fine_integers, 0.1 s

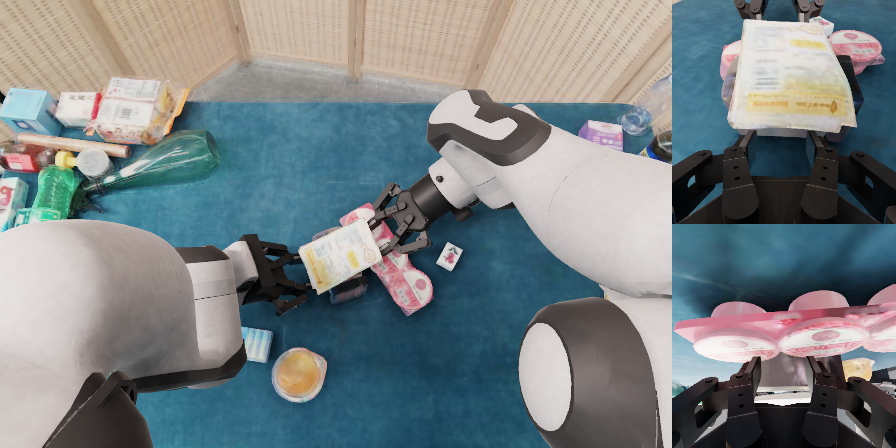R 537 -48 60, -42 67 -61, -86 -51 3, 41. L 465 76 37, 38 -68 -63, -87 -49 0, 45. Camera 229 -21 845, 39 6 -92, 11 -99 -2
53675,-4802,6000,-21662,12539,10814,4081,46475,7556,3712,21530,-12621,10299,4497

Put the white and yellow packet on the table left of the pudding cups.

52867,-4483,6640,-21570,12668,10271,4055,45701,7371,5317,21587,-12676,10243,4500
